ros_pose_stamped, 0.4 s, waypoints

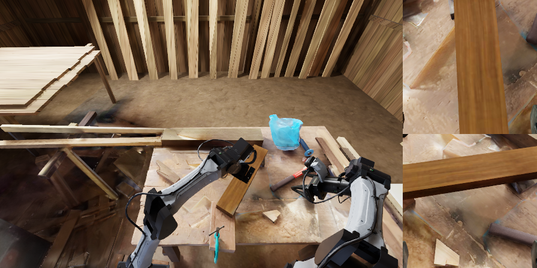R 303 -335 270, 50 57 -66, 75 -66 0, 95. L 370 -99 242, 49 -32 -82, -56 -83 -1, 97. Camera -81 28 899, 70 5 -71, 6 -100 -1
right_pose: {position: {x: 0.3034, y: -0.3346, z: 0.2700}, orientation: {x: -0.828, y: -0.377, z: -0.378, w: 0.170}}
right_gripper: {position: 0.0950}
left_pose: {position: {x: 0.3695, y: -0.0985, z: 0.2415}, orientation: {x: 0.910, y: -0.282, z: 0.292, w: 0.083}}
left_gripper: {position: 0.0975}

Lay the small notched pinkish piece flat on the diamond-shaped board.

right_pose: {position: {x: 0.3034, y: -0.3347, z: 0.2699}, orientation: {x: -0.828, y: -0.378, z: -0.378, w: 0.170}}
left_pose: {position: {x: 0.3703, y: -0.0971, z: 0.2339}, orientation: {x: 0.913, y: -0.281, z: 0.287, w: 0.074}}
left_gripper: {position: 0.0982}
